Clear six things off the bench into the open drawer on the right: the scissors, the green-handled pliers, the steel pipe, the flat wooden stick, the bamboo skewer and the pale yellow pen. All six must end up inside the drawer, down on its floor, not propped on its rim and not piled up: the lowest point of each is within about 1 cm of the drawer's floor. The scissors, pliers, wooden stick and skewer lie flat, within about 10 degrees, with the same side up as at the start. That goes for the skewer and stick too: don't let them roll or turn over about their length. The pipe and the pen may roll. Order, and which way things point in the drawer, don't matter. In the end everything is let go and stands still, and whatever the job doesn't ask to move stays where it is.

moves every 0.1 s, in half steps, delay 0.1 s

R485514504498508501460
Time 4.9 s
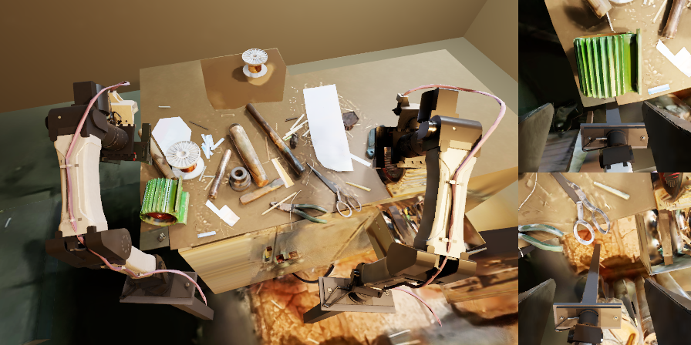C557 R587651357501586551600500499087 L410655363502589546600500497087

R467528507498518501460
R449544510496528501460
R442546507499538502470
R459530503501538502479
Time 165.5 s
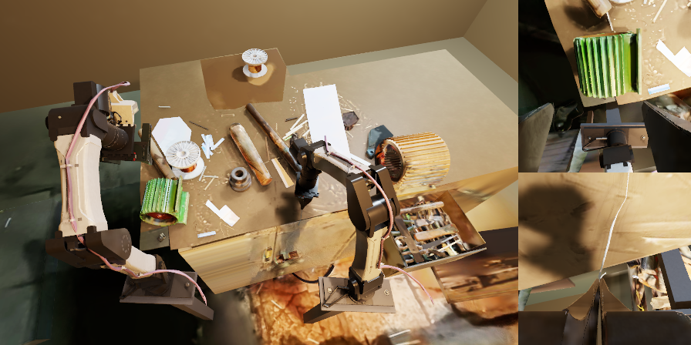C557 R535720357497600493598501479000 L410655363502589546600500496087

R464492512502516501500
R466490511502514501500
R470496512504512501500
R473500514506512500500
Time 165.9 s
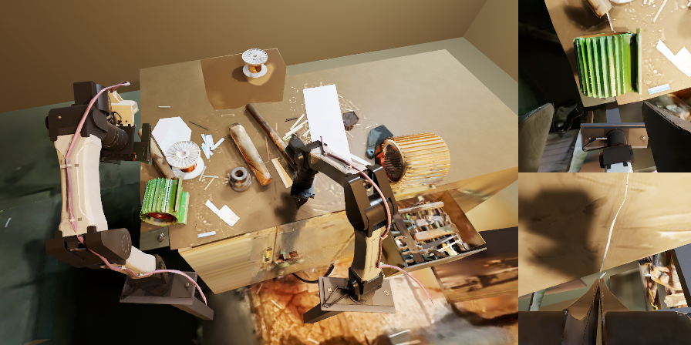C557 R532720357497600493596501472000 L410655363502589546600500496087

R476502511506510500500
R482502509504506501500
R487500506
R490500503
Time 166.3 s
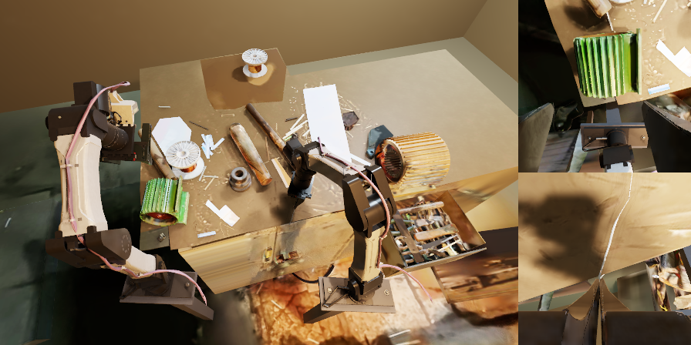C557 R530720358496600495595502468000 L410655363502589546600500496087

R491500505
R491500505
R493500504
R493498504
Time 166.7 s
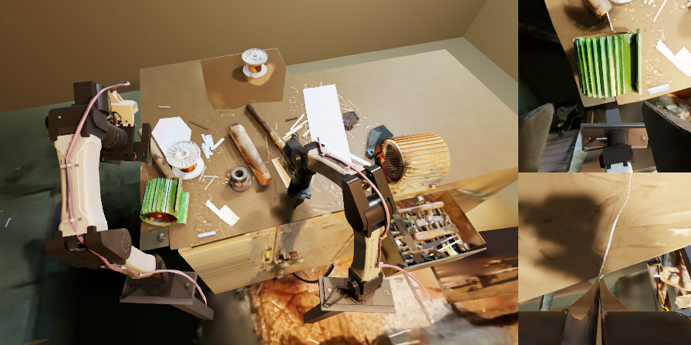C557 R529721358496600494595502468000 L410655363502589546600500496087

R495496505
R496496507
R498496507
R497498505
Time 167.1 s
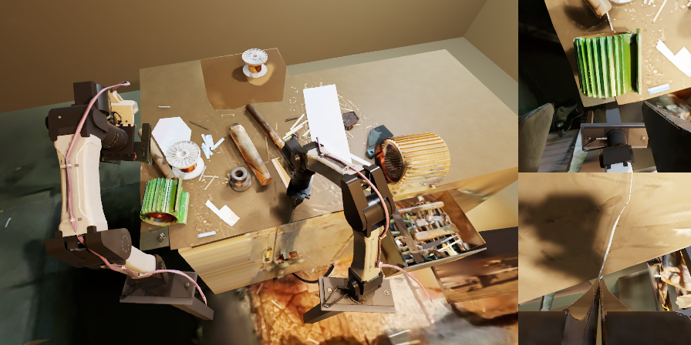C557 R529721358496600495595502467000 L410655363502589546600500496087

hold
hold
hold
hold
R500500500500500500522
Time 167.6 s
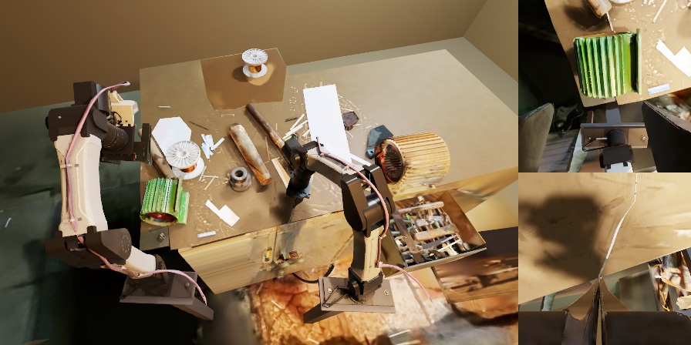C557 R529721358496600495595502467000 L410655363502589546600500496087

R500500500500500500522
R500500500500500500516
hold
hold
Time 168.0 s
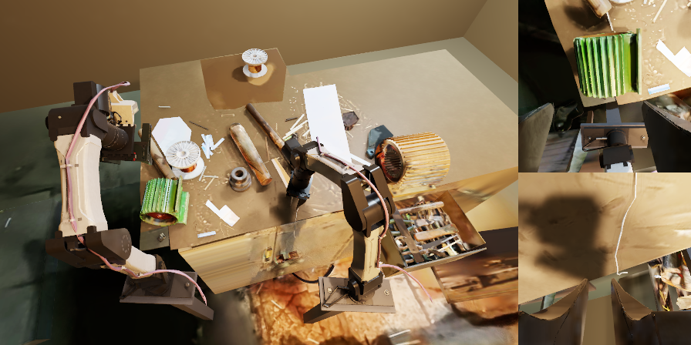C557 R529721358496600495595502467022 L410655363502589546600500496087

hold
R500482500
R502464499
R500468500
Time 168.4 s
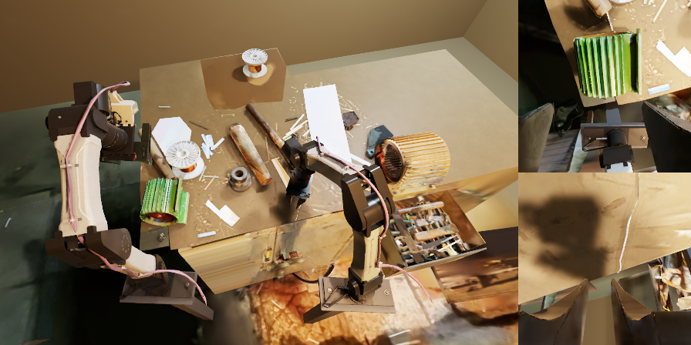C557 R528720359496600495595502467022 L410655363502589546600500496087

R500480500
R501486498
R501486498
R501488498
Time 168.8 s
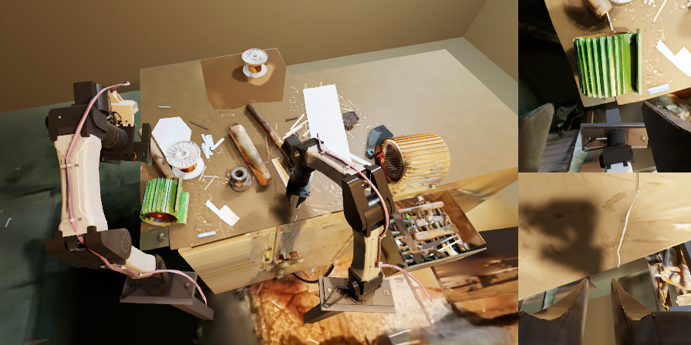C557 R528718359496600495595502467022 L410655363502589546600500496087

R500488500
R500488500
R500488500
R501490502
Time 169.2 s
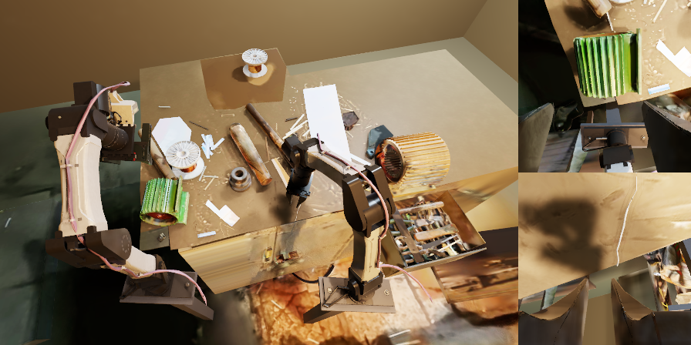C557 R529717359496600495595502467022 L410655363502589546600500496087

R500494500
hold
hold
hold
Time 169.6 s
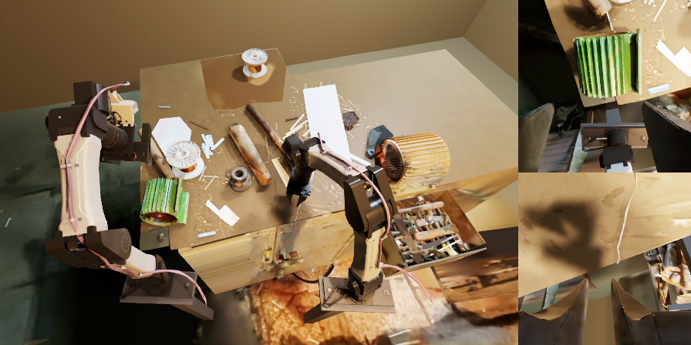C557 R528716359496600496595503468022 L410655363502589546600500496087

hold
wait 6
R516496506504488499508
R532492512506476498508
R553488519509462495505
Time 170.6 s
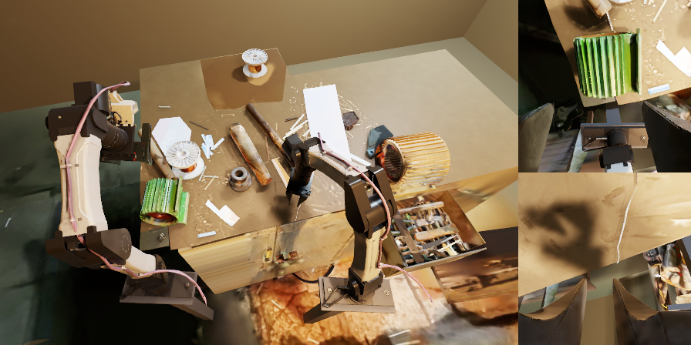C557 R529716359495600496595503470027 L410655363502589546600500496087

R567486525511454495500
R577486531512448492500
R579486530512444492500
R580486528512442492500
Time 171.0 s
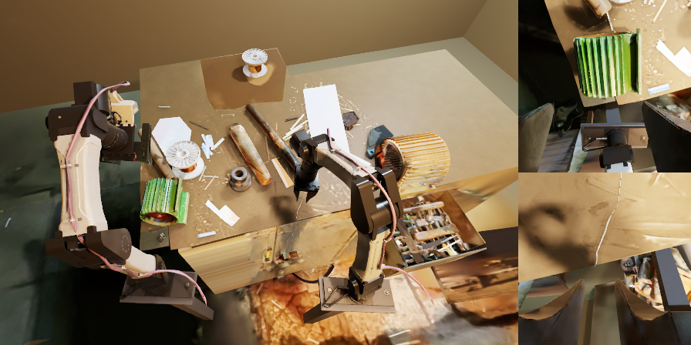C557 R536713362496600501599504489029 L410655363502589546600500496087

R580486528513442494500
R578488529513442494500
R578492527511442495500
R579498524509440495500
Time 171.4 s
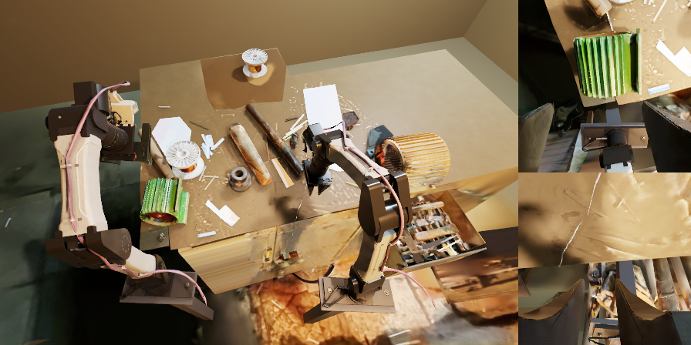C557 R547709367495600507599504515029 L410655363502589546600500496087

R581502524509440495500
R580506522508440498500
R580508520508440500500
R576512521507438502500
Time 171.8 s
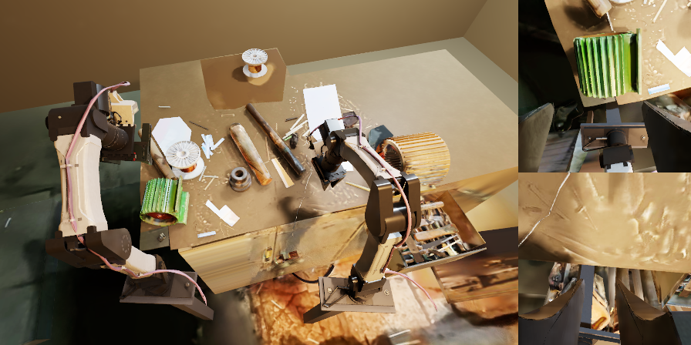C557 R559707372494599513592500540029 L410655363502589546600500496087

R574516521505438505500
R572520522505438505500
R573524524506438507500
R573528526504436507500
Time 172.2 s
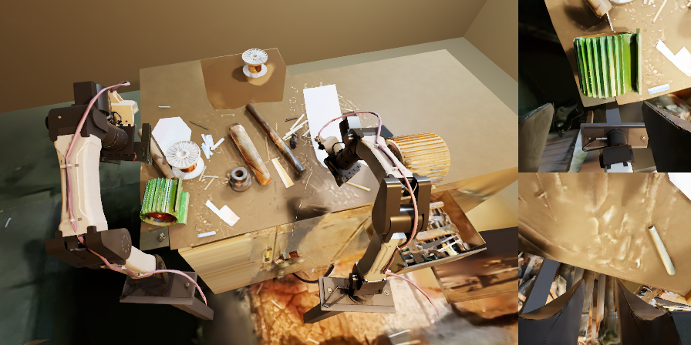C557 R571707376489598516578499562029 L410655363502589546600500496087

R567532527502438508500
R546532523500452508500
R535530524500456508500
R531526523500462508500
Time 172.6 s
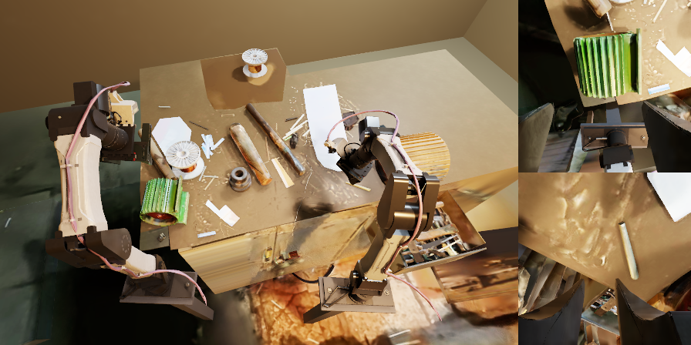C557 R582708379484598515561498579029 L410655363502589546600500496087

R533526524500466508500
R530526519500472508500
R521526515498478507500
R518524512498480507500
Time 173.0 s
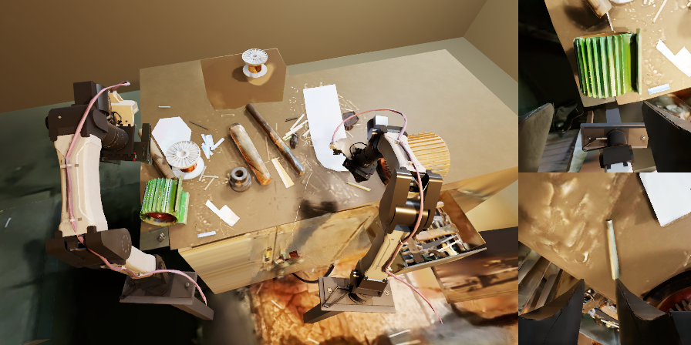C557 R587709381480597514549498587029 L410655363502589546600500496087

R516526512498482507500
R518526512498484507500
R520526511496486507500
R520526511496486507500
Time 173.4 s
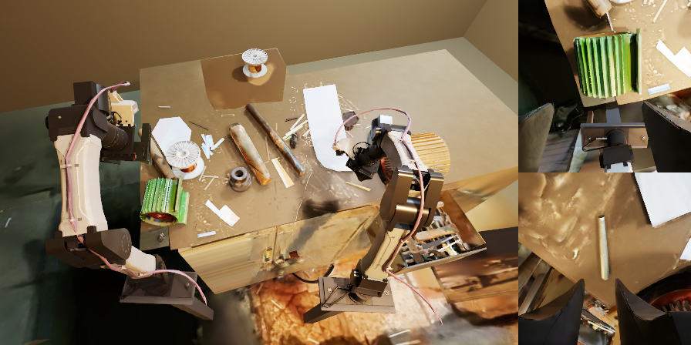C557 R589709382478597514543497590029 L410655363502589546600500496087

R515526510498488507500
R508526508497492505500
R503526505495494505500
R503526503495496505500
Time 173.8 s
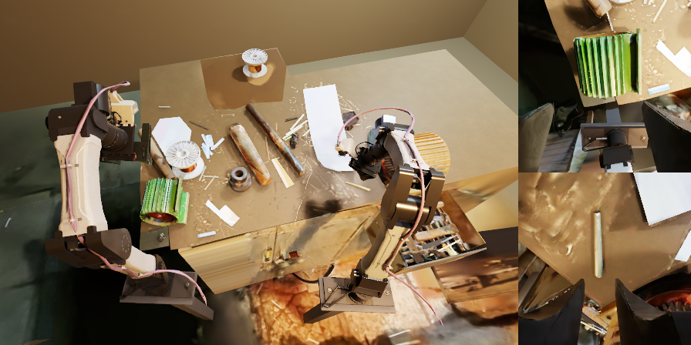C557 R591709383477596513538497592030 L410655363502589546600500496087

R503524503495498505500
R502524501493498506500
R502520501495500503500
R501512502
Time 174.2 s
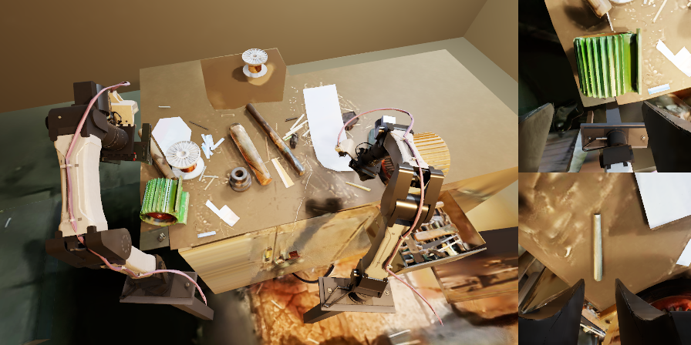C557 R591712384475596511537499593030 L410655363502589546600500496087

hold
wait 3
R498524499
R498540499
R494554493496502501500
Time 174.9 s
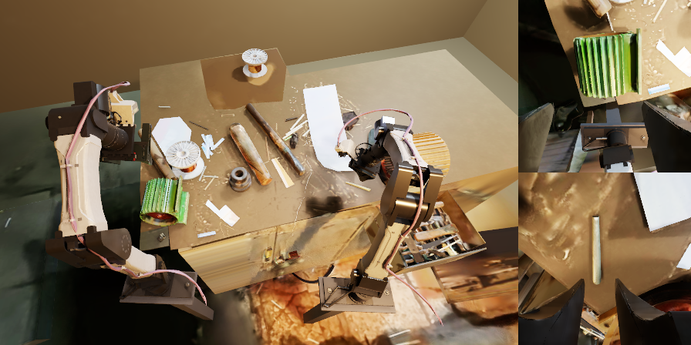C557 R592713385475596512537498593030 L410655363502589546600500496087

R491552482492504502500
R491546482492504502500
R492540486494502502500
R492538486494502502500
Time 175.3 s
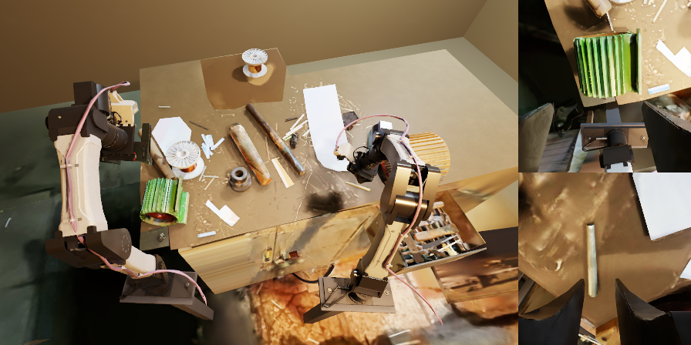C557 R592718385475596513537497593030 L410655363502589546600500496087

R491538484492502502500
R491536484492502502500
R491534484494502502500
R491534484494502502500
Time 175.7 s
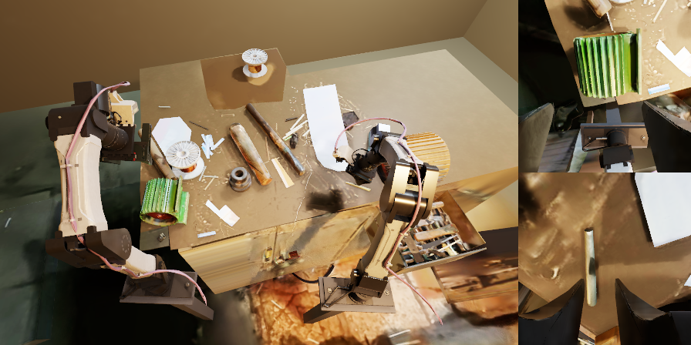C557 R592722386475596513537498593030 L410655363502589546600500496087

R491530484494502502500
R491526484494502502500
R491520484494502502500
R491518484494502502500
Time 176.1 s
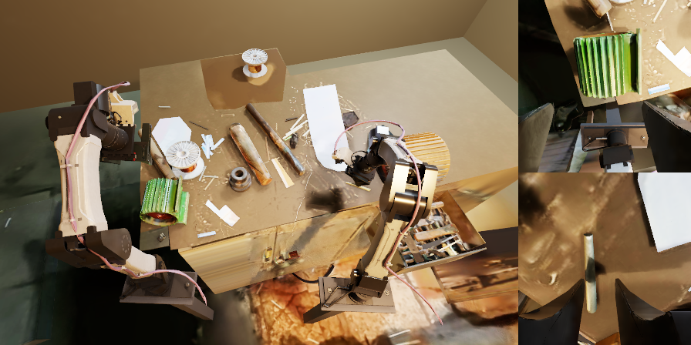C557 R592724385475596513537498593030 L410655363502589546600500496087

R491516484494502502500
R491516484494502502500
R494512487
R498508494
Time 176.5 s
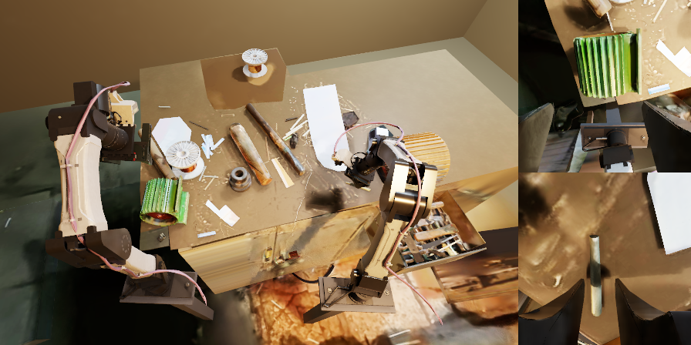C557 R591726384474596511538499593030 L410655363502589546600500496087

R499504498
hold
hold
hold
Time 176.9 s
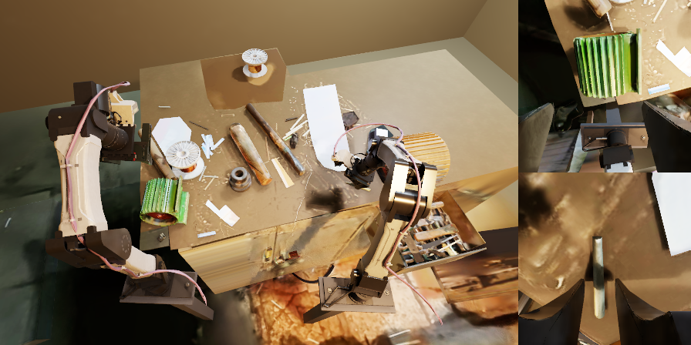C557 R591726383474596511538500592030 L410655363502589546600500496087

R500500500500500500471
R500500500500500500471
R500500500500500500488
R500500500500500500492
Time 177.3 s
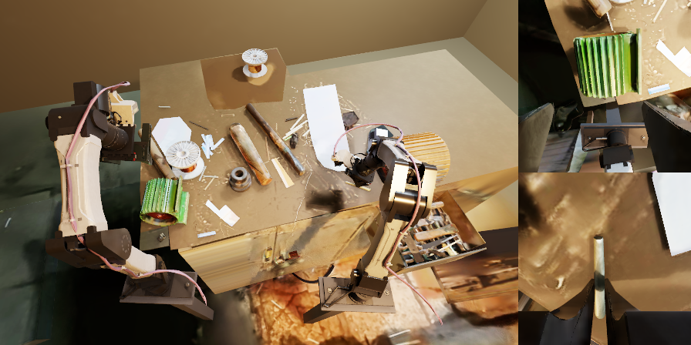C557 R591726383474596510538500592009 L410655363502589546600500496087

R500500500500500500492
R500500500500500500492
R500484500
R500468500
R501440502
R503412512
R505392526512500497492
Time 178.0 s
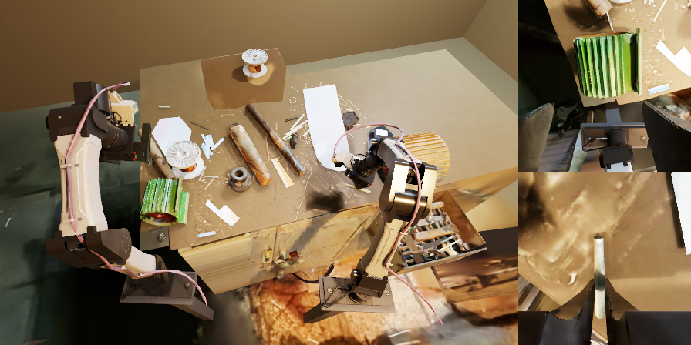C557 R590725380473596505538506592009 L410655363502589546600500496087

R506382529515500496492
R505404528517500495492
R507428525519500495492
R505448517515500496492
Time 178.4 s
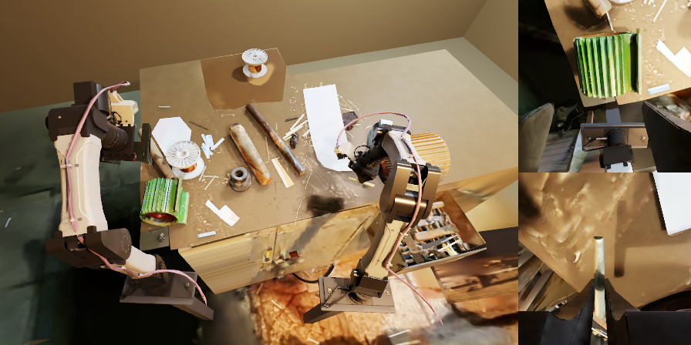C557 R591715382473596505539506592009 L410655363502589546600500496087

R504456515514500496492
R504456515514500496492
R504456514512500497492
R504460514512500497492
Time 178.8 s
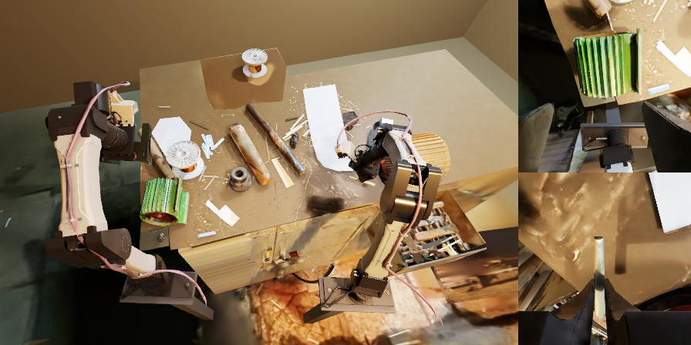C557 R591713382473596507539504592009 L410655363502589546600500496087

R503472510508500498492
R501488504
hold
hold
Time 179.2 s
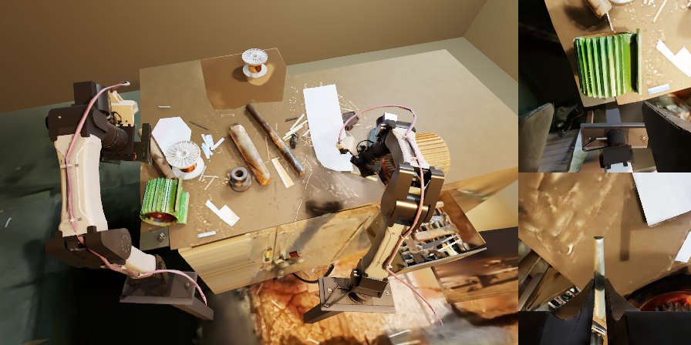C557 R591709384474596511539499592009 L410655363502589546600500496087

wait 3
R500504500
R500504500
R500504500
R500504500
R500504500
R502504485500510500492
R502504470500522500492
R502502446497536503492
R504496432497546503492
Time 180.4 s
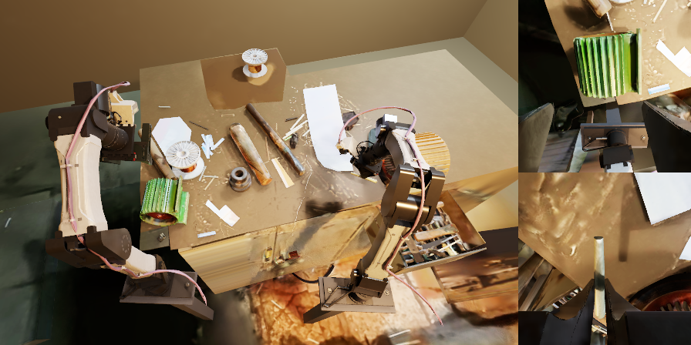C557 R591709382475596512543500590009 L410655363502589546600500496087

R509494427499554502492
R511498425496558501492
R511502425494558502492
R511504425494558502492
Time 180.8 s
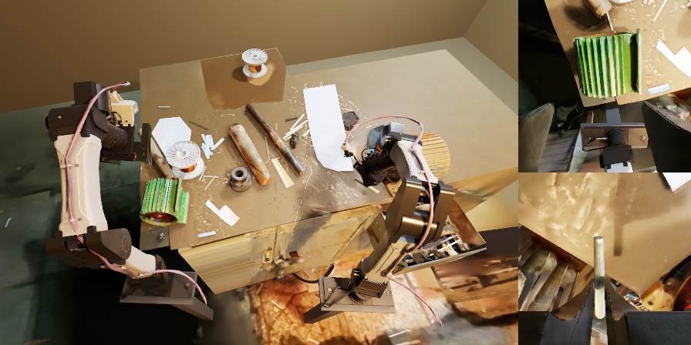C557 R591707372477595519564500577009 L410655363502589546600500496087

R515506425494560502492
R517506427496560501492
R520510430496560501492
R520512430497558503492
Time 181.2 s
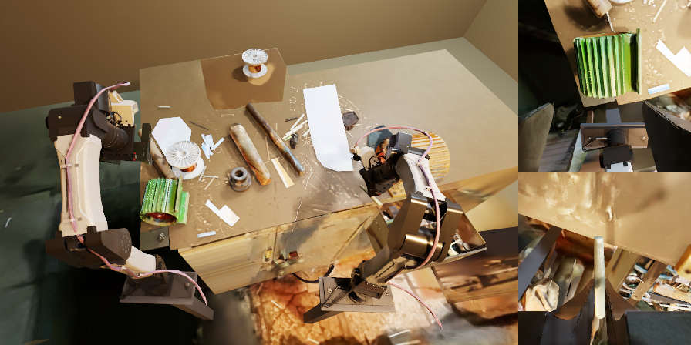C557 R593707363483595525583501555009 L410655363502589546600500496087

R523514432495558503492
R525516431496558501492
R530518434496558501492
R532520433496556501492
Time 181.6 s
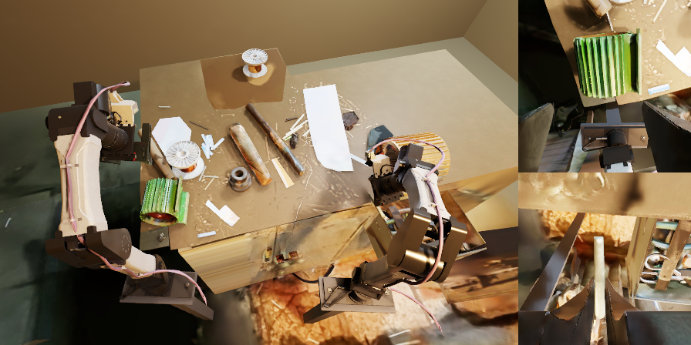C557 R597707353489595529596502529009 L410655363502589546600500496087

R535522437496556501492
R535524439496556501492
R538526440496556501492
R540526441496556501492
